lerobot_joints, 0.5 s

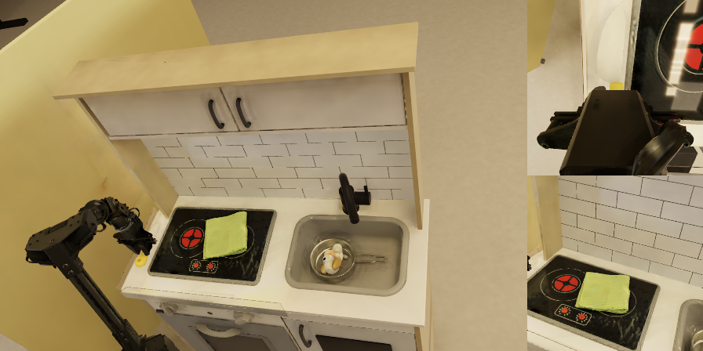R joints 34 18 22 1 49 29, 261 174 99, 0 1 -100, 6 -100 -1, 20. Camera -198 -502 916, 59 38 -71, 24 -93 -29
{"j1.pos": 33.6, "j2.pos": 17.7, "j3.pos": 22.1, "j4.pos": 1.0, "j5.pos": 49.3, "j6.pos": 29.2, "grip.pos": 35}

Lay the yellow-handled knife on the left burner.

{"j1.pos": 33.1, "j2.pos": 17.0, "j3.pos": 22.5, "j4.pos": 0.9, "j5.pos": 48.9, "j6.pos": 29.2, "grip.pos": 27}
